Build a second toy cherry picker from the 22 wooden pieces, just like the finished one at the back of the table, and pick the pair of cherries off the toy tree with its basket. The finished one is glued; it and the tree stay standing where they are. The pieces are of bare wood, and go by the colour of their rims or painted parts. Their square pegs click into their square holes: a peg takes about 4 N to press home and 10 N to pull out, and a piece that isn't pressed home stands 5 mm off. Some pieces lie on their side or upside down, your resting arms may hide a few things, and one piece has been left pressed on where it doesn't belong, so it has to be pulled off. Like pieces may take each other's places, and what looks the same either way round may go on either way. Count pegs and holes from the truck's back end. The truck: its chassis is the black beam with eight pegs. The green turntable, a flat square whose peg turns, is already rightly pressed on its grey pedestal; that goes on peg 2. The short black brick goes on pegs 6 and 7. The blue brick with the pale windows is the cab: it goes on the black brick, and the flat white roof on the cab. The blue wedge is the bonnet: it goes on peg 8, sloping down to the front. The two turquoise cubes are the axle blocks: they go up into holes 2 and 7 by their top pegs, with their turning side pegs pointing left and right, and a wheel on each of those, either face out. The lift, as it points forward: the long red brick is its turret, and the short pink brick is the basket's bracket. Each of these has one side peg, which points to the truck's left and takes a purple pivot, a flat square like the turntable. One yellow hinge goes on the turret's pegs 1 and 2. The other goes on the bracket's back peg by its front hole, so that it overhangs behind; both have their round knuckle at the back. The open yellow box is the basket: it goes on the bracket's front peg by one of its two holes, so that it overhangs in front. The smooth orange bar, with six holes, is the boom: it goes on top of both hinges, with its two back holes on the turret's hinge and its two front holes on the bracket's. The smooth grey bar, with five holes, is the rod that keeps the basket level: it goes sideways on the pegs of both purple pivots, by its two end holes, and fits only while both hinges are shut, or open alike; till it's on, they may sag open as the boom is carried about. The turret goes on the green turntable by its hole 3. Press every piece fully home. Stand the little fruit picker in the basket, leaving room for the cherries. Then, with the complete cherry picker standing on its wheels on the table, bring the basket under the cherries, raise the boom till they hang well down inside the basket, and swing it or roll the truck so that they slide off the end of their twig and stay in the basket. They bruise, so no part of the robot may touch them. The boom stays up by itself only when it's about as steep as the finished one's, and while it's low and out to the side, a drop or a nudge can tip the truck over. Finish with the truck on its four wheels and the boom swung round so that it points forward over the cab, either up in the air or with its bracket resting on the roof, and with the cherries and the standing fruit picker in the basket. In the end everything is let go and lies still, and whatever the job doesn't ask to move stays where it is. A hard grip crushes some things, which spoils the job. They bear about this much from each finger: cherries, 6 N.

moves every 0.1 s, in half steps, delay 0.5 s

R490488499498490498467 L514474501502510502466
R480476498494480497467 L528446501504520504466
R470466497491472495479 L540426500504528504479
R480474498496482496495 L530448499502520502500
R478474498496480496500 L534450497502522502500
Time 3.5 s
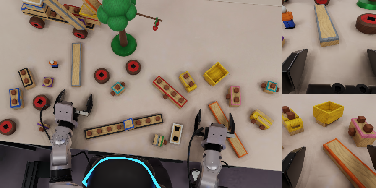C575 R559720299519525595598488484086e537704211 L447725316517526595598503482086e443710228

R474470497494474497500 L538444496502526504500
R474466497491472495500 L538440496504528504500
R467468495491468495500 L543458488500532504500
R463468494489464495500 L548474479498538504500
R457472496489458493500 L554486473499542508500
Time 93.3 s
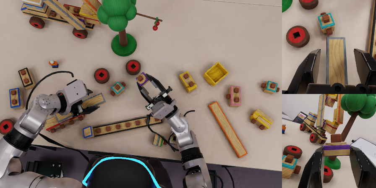C575 R499701319434477572572455552031e541705243 L466710306567568529541499409048e415677253

L510508503
L506506501
L506502501500500500460
L504500502502500500460
L504500502502500500465
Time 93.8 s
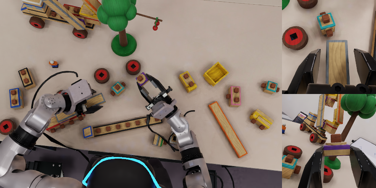C575 R499701319434477572572455552031e541705243 L468712307567569529541499409048e416680255

L504500500502500500469
L504500500502500500469
L504500500500502498469
L504500500
hold
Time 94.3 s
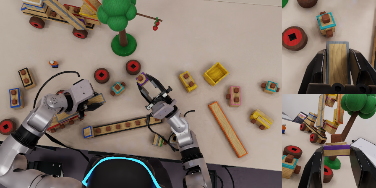C575 R499701319434477572572455552031e541705243 L468713307566569529541499409031e417680255

hold
hold
hold
hold
hold
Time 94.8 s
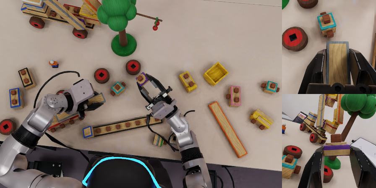C575 R499701319434477572572455552031e541705243 L468713307566569530541499409031e417680255

R502456502 L504454502502498498490
R505414506 L509410505501498494490
R504412504500500498490 L513390509501496490490
R504440502496500498490 L515402511501496486490
R502464502496498498490 L515416509498496484490
R504478502 L513416513500494484490
R502488502 L516416515500492484490
R504494502 L518418514500494482490
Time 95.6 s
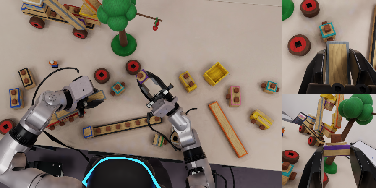C575 R499691320433478571571452552031e543704243 L470702309568566531542500409031e417677258

R504494502 L526434519499492474490
R504494502 L533448525500490464490
R504494502 L539468526500490458490
R502496500 L539478526502492456490
L537484524502494456490
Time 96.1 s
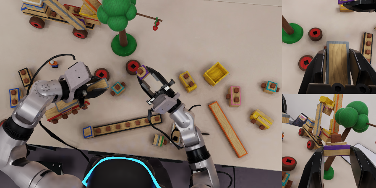C575 R499687320432481571569452554031e545703244 L475683311575557533543496410031e420674263

L534482523503494453490
L532474517502496456490
L527470513502498460490
L517472510501498470490
L515484507500500478490
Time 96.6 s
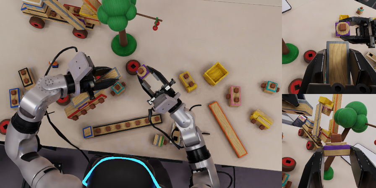C575 R499686320432480571570452554031e546703244 L484678316586534537545482412031e425680267

L514490503500500484490
L516494502501502486490
L516496502501500488490
L518498502499500488490
L518500500499502488490
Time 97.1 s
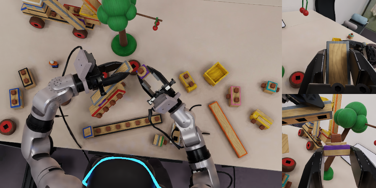C575 R499686320432480571570453553031e546703244 L490675319592511539540470413031e430688267

L512500501499502492490
L506500499
L504498498
L504498496
L504498496
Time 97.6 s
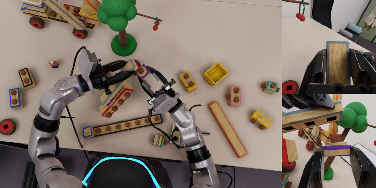C575 R499686320432480571570453553031e546703244 L493674320592501538536465414031e433691267

L504498496
L504498496
L502498498
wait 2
L502504500502498498490
L504510500
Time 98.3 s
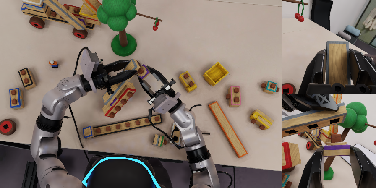C575 R499686320432480571570453554031e546703244 L494674320593500538536465414031e434692267

L506514499
L506516501504496502490
L504514502
L506514501
L506514503
L508516501
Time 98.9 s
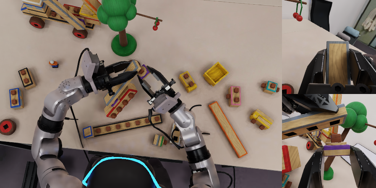C575 R499686320432480571570453554031e546703244 L495676319592499538535464414031e434694266

L502512504
L500506502
L500504502
L500504502
L500504500
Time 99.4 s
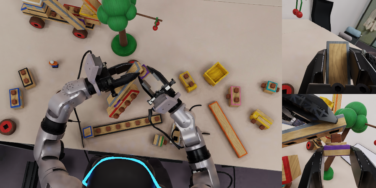C575 R499686320432480571570453554031e546703244 L496678320592498539536466413031e435695266

L502504500
L504502496
L505500491
L507500489500498502490
L509498489502498504490
L508498495509490507490
L508498497513484513490
L510496503513486511490
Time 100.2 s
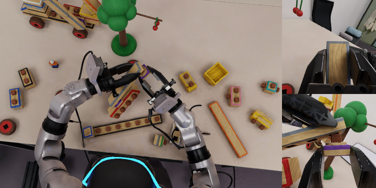C575 R500686320433480571570453553031e546703244 L496679320591498540538467414031e435696265

L511494507507492507490
L509494507
R496502498 L507496505
R494502497 L504496504
R494500497 L504496504497502508490
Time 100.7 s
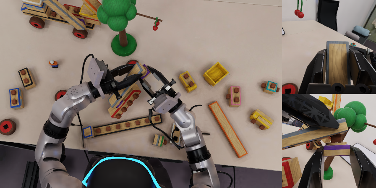C575 R500686320433480571570453553031e546703244 L498679319588502548546474415031e435696265

R494500497 L504498504492506519490
R494500497 L504502502486508525490
R494500497 L502506500483508528490
R494500497 L500508498488504517490
R496500496 L496510496493500507490
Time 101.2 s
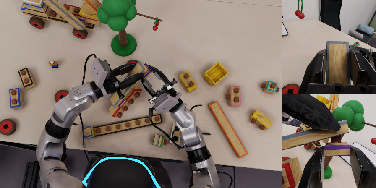C575 R501686321434480573571453552031e546703244 L499679320588504548547476415031e436695266

L498506496
R498496498
R500494500
R500496500
hold
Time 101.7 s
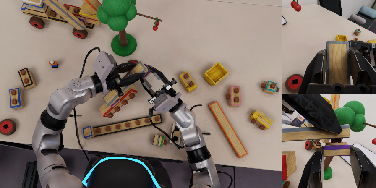C575 R500687320433481572570453553031e546703244 L499680320588522543548477415031e435689271

hold
hold
hold
R500496500 L502504500498502502490
R498492498502498500490 L502508500
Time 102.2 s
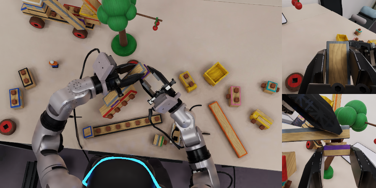C575 R500687320433480571570453553031e546703244 L499680320587521544548476415031e435689271

R496490496 L504512500
R496486496504498502490 L504514498498502504490
R494484497504498502490 L504514498
R494482497506498503490 L506516497497502506490
R491480495506496503490 L506520495497502506490
R491476493508496503490 L506522495497504506490
R491478493508496503490 L506520495497502506490
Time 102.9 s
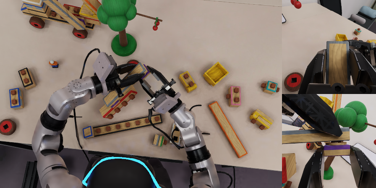C575 R499686320432480571570453554031e546703244 L499680319588522543547476415031e435689271

R491478493508496503490 L504518496497502506490
R491478493508496503490 L504518496495502507490
R491478493508496503490 L504518496497502506490
R491478493508494503490 L502518498496502504490
R491478493508494501490 L502518496496502504490
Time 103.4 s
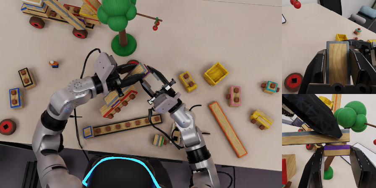C575 R500686320433481571570453553031e546703244 L499680320588522543547477415031e435689271

R491478493508494501490 L504520496494502505490
R491478493508496503490 L502518496495502507490
R489478493508496503490 L502518496495502507490
R498490496504498502490 L500506498498500502490
R502504500500500500490 L498494500502500500490
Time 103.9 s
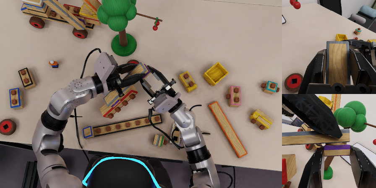C575 R500686320433480571570453553031e546703244 L500680320588522543547477415031e435689271

R502504500 L500496498
hold
R500500500500500500519
R500500500500500500519
R500500500500500500516
R504504504 L500496500
R504504504
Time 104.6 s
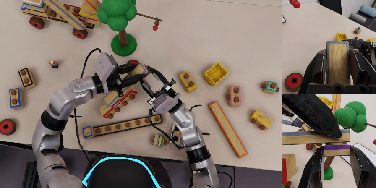C575 R500686320433480571570453553031e545703244 L499680320588522543547477415031e435689271

R504504504
R504504504
R512504495
R519508488
R533510471
